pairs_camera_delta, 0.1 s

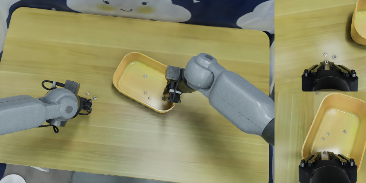R 96 17 1349, -28 25 93, 11 -95 29, 21. L -185 30 1371, 11 -6 99, 96 26 -9, 12. Camera 1333, 0 -29 -96

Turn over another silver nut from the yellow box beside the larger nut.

R: position x=+0 y=-1 z=+1 rotation rx=-0.1 ry=+0.6 rz=-0.3 grip=-1 | L: position x=+1 y=+2 z=+2 grip=+15
